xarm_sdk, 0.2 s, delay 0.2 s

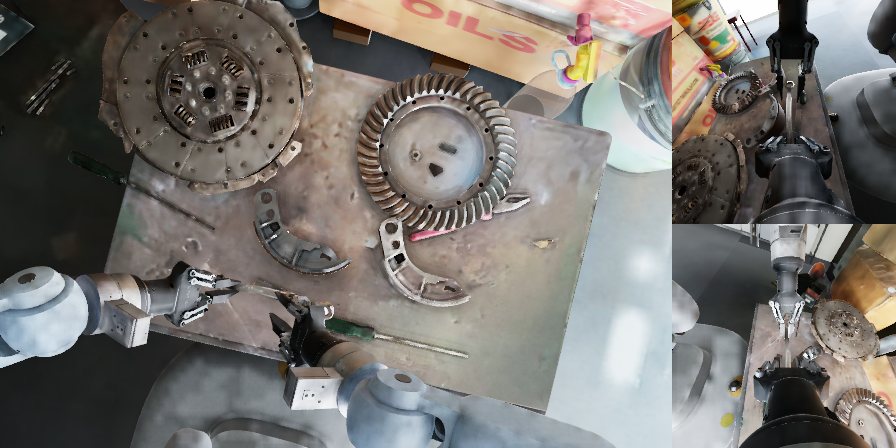R 271 39 153, 21 58 -79, 97 0 26, 34. L 279 114 116, 21 -58 -79, -97 0 -26, 14. Camera 362 -36 995, 6 2 -100, 25 -97 -1
right.set_servo_cartesian([270.5, 39.2, 153.0, 161.8, -34.0, 100.3])
right.set_gripper_position(282)
left.set_servo_cartesian([279.2, 113.6, 116.4, -162.0, -34.0, -100.3])
left.set_gripper_position(115)

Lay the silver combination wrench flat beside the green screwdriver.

right.set_servo_cartesian([279.1, 60.0, 126.3, 161.9, -34.1, 100.3])
right.set_gripper_position(295)
left.set_servo_cartesian([279.1, 113.6, 116.3, -161.9, -34.0, -100.2])
left.set_gripper_position(0)
